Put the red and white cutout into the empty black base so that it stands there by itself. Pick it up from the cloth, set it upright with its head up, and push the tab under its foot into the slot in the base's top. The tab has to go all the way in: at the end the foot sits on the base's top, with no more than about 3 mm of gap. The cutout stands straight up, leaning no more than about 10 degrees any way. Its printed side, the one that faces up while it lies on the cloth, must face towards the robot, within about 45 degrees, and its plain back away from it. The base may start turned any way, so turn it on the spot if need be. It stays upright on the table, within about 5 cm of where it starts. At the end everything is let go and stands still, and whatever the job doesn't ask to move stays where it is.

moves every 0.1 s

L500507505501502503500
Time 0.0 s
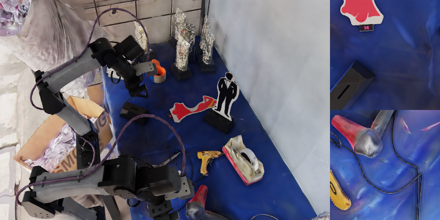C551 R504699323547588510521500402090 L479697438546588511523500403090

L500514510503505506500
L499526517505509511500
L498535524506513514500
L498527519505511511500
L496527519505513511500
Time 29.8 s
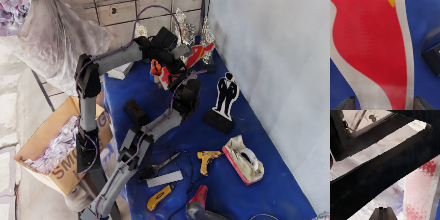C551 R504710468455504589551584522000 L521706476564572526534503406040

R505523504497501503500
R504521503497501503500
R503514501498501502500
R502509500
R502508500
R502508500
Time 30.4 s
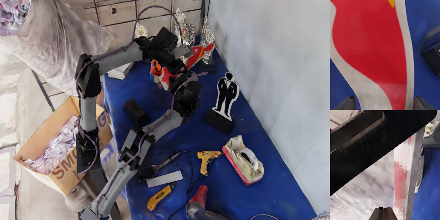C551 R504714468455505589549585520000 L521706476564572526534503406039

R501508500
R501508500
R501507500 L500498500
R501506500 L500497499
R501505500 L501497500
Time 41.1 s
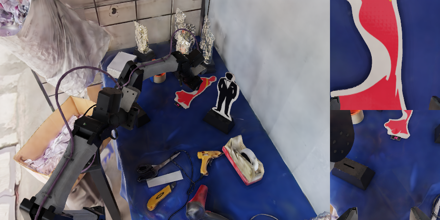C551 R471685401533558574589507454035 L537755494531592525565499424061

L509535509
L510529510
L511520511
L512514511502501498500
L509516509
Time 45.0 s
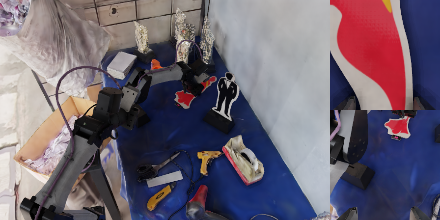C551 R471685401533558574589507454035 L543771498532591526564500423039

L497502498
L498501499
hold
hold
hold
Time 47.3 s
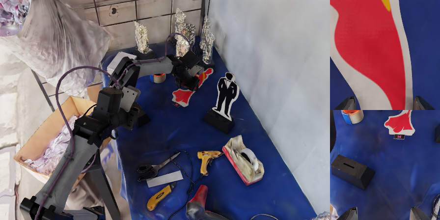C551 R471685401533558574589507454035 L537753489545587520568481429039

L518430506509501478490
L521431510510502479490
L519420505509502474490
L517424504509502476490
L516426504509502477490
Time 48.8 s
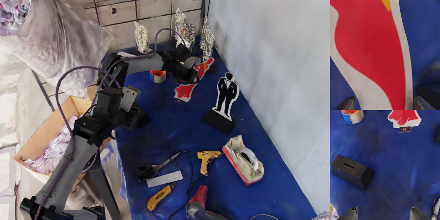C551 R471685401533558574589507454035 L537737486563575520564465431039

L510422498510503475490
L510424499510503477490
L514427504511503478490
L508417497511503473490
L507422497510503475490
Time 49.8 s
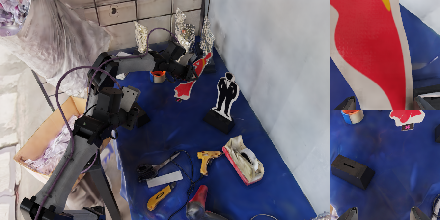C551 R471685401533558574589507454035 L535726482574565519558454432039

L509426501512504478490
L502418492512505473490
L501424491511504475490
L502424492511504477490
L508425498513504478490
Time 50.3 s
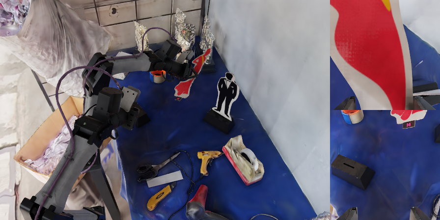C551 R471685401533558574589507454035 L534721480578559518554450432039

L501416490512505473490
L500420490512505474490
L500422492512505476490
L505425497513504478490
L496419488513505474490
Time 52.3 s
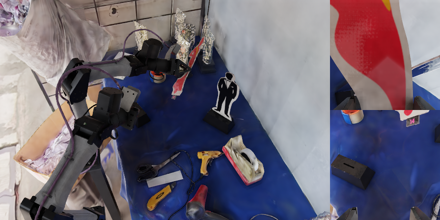C551 R471685401533558574589507454035 L525701468594532512531435430039

L488431482514506477490
L480429474514508475490
L485429479514506476490
L481428475515507475490
L486432480515506477490
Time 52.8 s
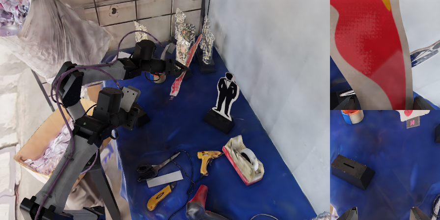C551 R471685401533558574589507454035 L521696463597524509523433429039

L478432473515507475490
L472431467515509473490
L475434470515508475490
L475430469516508474490
L472431466517509473490
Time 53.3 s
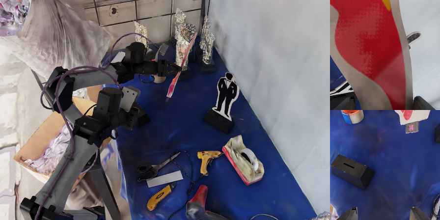C551 R471685401533558574589507454035 L515690457599513504512432428039

L464436459516510473490
L470439465516509476490
L471438466517509475490
L468442463517509475490
L461449456517510474490
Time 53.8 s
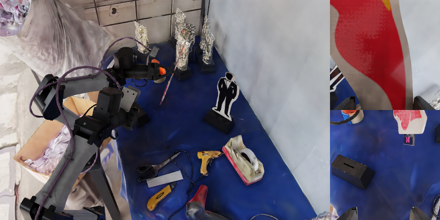C551 R471685401533558574589507454035 L507686448600501497499433426039

L459448454518511474490
L467446464518509476490
L466449463518509476490
L462456459518509477490
L458462454518510477490
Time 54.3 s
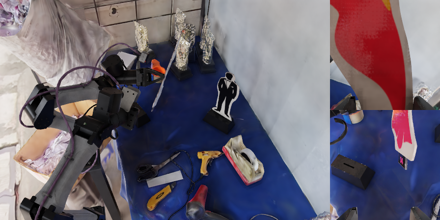C551 R471685401533558574589507454035 L498683438599490489485436425039

L459461455519510477490
L463461460519509478490
L467465465518507480490
L470467468517506481490
L472469471516505482490
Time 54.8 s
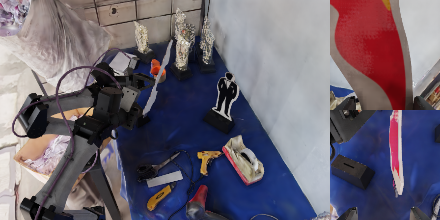C551 R471685401533558574589507454035 L491682430596481480473442423039

L476469475515504483490
L477470477515504484490
L477470477515503484490
L476472476515503484490
L476473476515503484490
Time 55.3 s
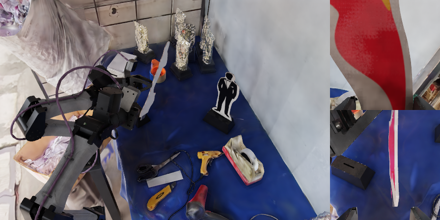C551 R471685401533558574589507454035 L488682427595479477469444423039

L476473476515503485490
L479473479515503485490
L480473481514502486490
L482474483514502486490
L483474484513501487490
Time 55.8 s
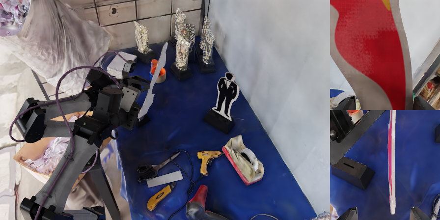C551 R471685401533558574589507454035 L487682425594477475467446423039

L483474484513501487490
L483474484513501487490
L485476485512501488490
L489482489510500490490
L494488494507500493490
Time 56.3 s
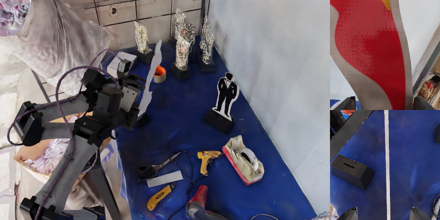C551 R471685401533558574589507454035 L483676422592472472462455420039

L497493497505500495490
L498496498503500497490
L499498499
hold
L501501501
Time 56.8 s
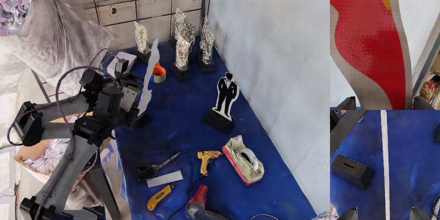C551 R471685401533558574589507454035 L482674421590469471460460418039

L501501501
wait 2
R503505506500500498506
R506509513500500496506
R509512518500499495500
R510514521501499494500
R511510520501499495500
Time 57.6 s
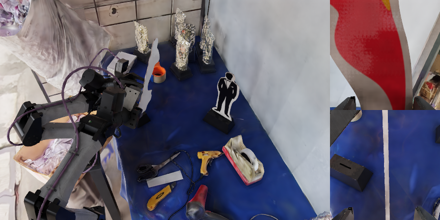C551 R472690405534559573589505455040 L482674421590469471460460418039

R509506518502500495500
R507501514503500496500
R506501512503500497500
R506502510502500497500
R506504510
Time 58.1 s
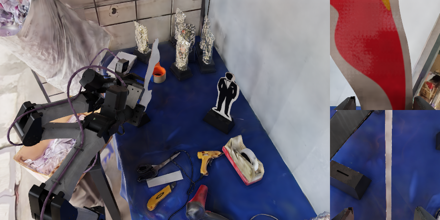C551 R474692409535557574589504455040 L482675421591469471460459418039

R505505509
R505506508
R506505509
R505505508
R504504506
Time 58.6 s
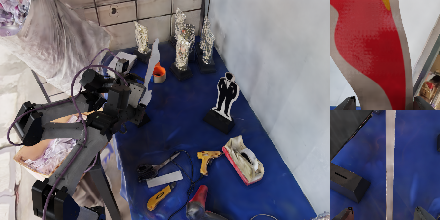C551 R476694412535557574589503455040 L482675421591469471460459418039

R503502503
R503501502
R502501502
R502501501
R502501501
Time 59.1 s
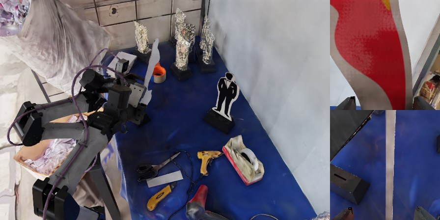C551 R476694412536556575589503455040 L482675421591469471460459418039

hold
hold
hold
hold
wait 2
R501501499
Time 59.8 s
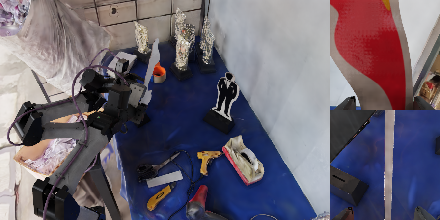C551 R476694413536556575589502455040 L482675421591469471460459418039

R501501499500500500460
R501501499500500500460
R501500500500500500482
hold
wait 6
L500500500500500500515
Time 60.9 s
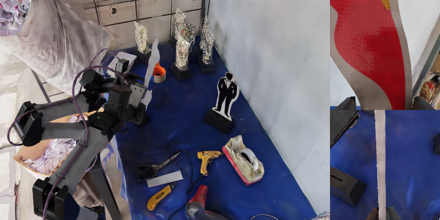C551 R477694412537556574589502454003 L482675421591469471460459418039

L500500500500500500515
L500500500500500500514
hold
R501497499
R501497499
R501497498 L492501503499500499500
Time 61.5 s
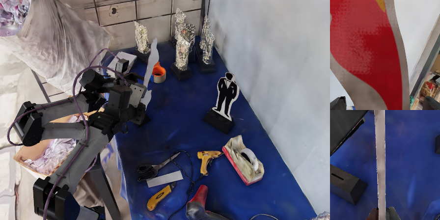C551 R477695413536557574590501456003 L482674421591469471460459418052

R500497499 L485502507
R500497499 L475503515500498499500
R500497499 L470506518502497502500
R501498499 L475496520504495502500
R500498499 L482486519505494503500
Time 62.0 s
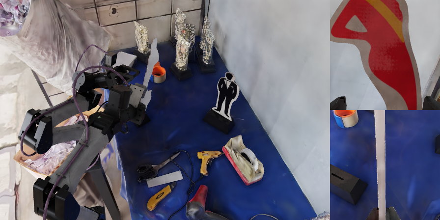C551 R477695413536557574590501456003 L473672432593467483470463412052

R500498499 L490480521505493504500
R500498499 L495485516503495504500
R500498499 L496487521502493504500
R500498499 L496489527499491505500
R500498499 L495483537500486505500
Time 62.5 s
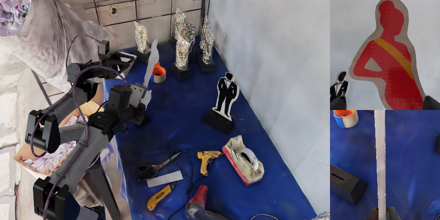C551 R477695413536557574590502456003 L469661440594468492482469407052

R499498499 L497490527499490505500
R499498499 L496496530499489506500
L494500538497487507500
L491498543498485507500
R499502507501498501497 L490504546497485508500
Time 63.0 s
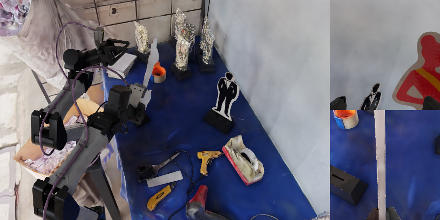C551 R476694412536556575590502455003 L465655452595472509500471404052

R499504515501495501497 L490512546495486510500
R499505521502493502497 L489517547494486510500
R498507531503490502497 L488523545493487511500
R497507539505487502497 L486528543493488511500
R497504543507485501497 L485531543493488512500
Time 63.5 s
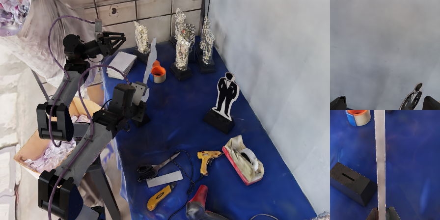C551 R475699419527557577593506463003 L460660471594483530522465409052

R498499534507488499497 L489524528495492509500
R499497534508487499497 L490527524495494509500
R498498535509486499497 L489532524494494510500
R498501541510484499497 L485537529492493511500
R498502533508487499497 L489531521493496509500
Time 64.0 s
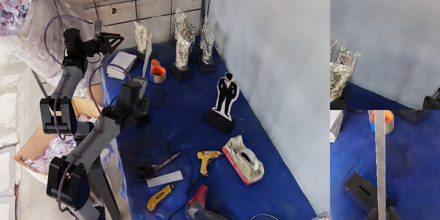C551 R474702430514553584597511477003 L455669482591495541536462415052

R497503532508486499497 L490535517493497508500
R497501532509485499497 L490538514493498509500
R497502536510483498497 L488543516492498509500
R498502529509486498497 L491536512493499507500
R496504527509486498497 L491537508493500507500
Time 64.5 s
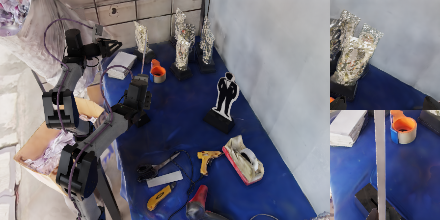C551 R472706440500548588599514492003 L451682489589508546544457421052

R496504527509485498497 L490540505492500508500
R496507530510483498497 L488547506490500509500
R497507525508486499497 L491540504491501507500
R496509522508486499497 L492541500491502506528
R495507522510485498497 L492541496491503506528
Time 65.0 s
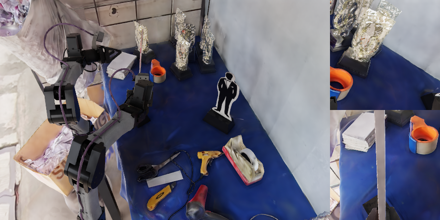C551 R470710447487542590599515508003 L447696492586520546550454427072

R494508524511483498497 L491548494490503507515
R496507520509486498497 L494541494491503505500
R496510517509486498497 L496543488490505504500
R495510516510485498497 L496546484488506503500
R494512518511483498497 L495554480485506503500
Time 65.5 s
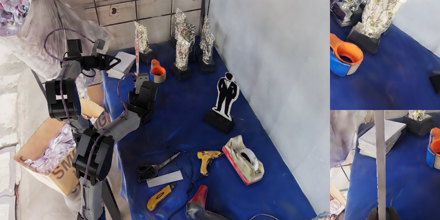C551 R469714453473534590596514524003 L444709491585531542553451430080

R496512514509486498497 L498544482487505502500
R495514512509486498497 L500542476487507501500
R494514510510485498497 L501541472488508500500
R494517511511483497497 L501547468485508500500
R495516508508486498497 L502538471487507498500
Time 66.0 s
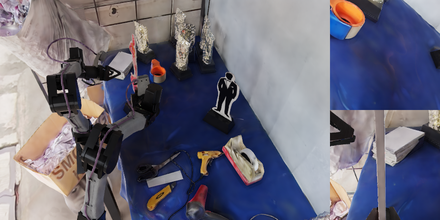C551 R467720457459526588591512539003 L443724485585541532551444435080

R495518506508486498497 L504533467487508497500
R494518504509485498497 L504531463487509496500
R494520505511484498497 L504535458484509496500
R495519503508487498497 L505528463485508495500
R496522501507489499497 L506520463487507494500
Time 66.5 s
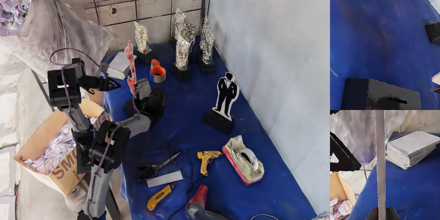C551 R465726458448520583585508552003 L443736475587545520547437438080

R497519500506491498497 L506515464488507493500
R498520500506492498497 L506513464488506493500
R499523500504493499497 L506511467487505492500
R500523499503494499497 L506508470488504492500
R500519499502495500497 L506504476490503492500
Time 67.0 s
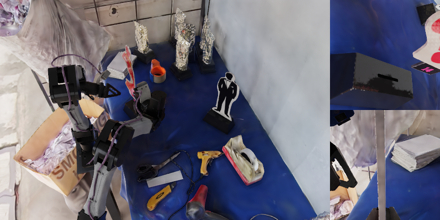C551 R464730458443516580582504558003 L443741468589545510542432440080

R501518499501496500497 L506502477491502492500
R501519499501497500497 L506501479491502492500
R501522499 L506500478490501492500
R501524499 L506500478489501492500
R501526498 L506499478489501492500
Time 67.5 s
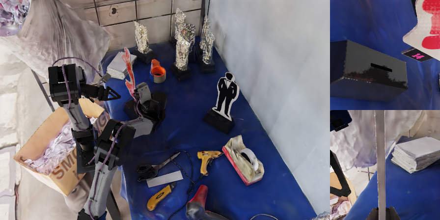C551 R464731459442514580581501559003 L444742464589545506539429441080

R500525497498498501497 L505499480490501492500
R500524497498498501497 L505498483491500492500
R500523497497498501497 L505497485492499493500
R500523496497498501497 L505496487492499493500
R500523496497498502497 L505496488492499493500
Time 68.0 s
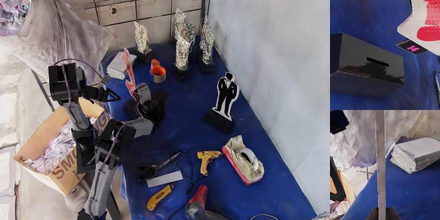C551 R464732459442514580581500559003 L444743462590544504538428442080

R500523496497498502497 L505495488492499493500
R500520497497498502497 L504495490493499493500
R499514497498499501497 L503495493495498495500
R499504498 L502496497497499496500
L502497499
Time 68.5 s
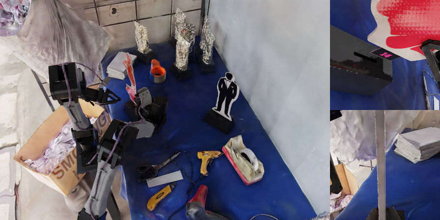C551 R464738458440515579580503560003 L445742459592539502534422447080

R500497500 L501498500
R500497500
R500497501
R500497501
R500497501
R500497501
R500497501
R500497500
R500497500
R499501501
R499504501501500500497
R498507501502501500497
